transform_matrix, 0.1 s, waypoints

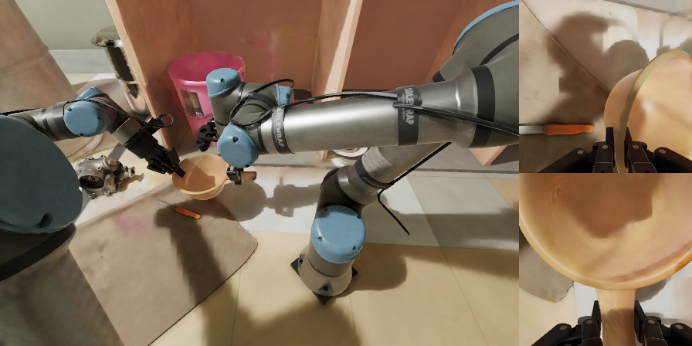R 327 -246 153, 0 -1 -100, 72 -70 1, 35. L 464 -104 145, -44 -41 -80, -56 -57 60, 11. Camera -128 -12 692, 57 -39 -72, -59 -81 -3
right matrix: 0.696 0.718 -0.002 0.327 0.718 -0.696 -0.010 -0.246 -0.008 0.005 -1.000 0.153; gripper: 0.035
left matrix: 0.702 -0.562 -0.437 0.464 -0.712 -0.570 -0.409 -0.104 -0.019 0.599 -0.801 0.145; gripper: 0.011

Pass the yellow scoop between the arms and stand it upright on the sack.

right matrix: 0.692 0.722 -0.001 0.329 0.722 -0.692 -0.005 -0.245 -0.004 0.003 -1.000 0.153; gripper: 0.000
left matrix: 0.702 -0.561 -0.439 0.464 -0.712 -0.570 -0.409 -0.104 -0.020 0.600 -0.800 0.145; gripper: 0.000
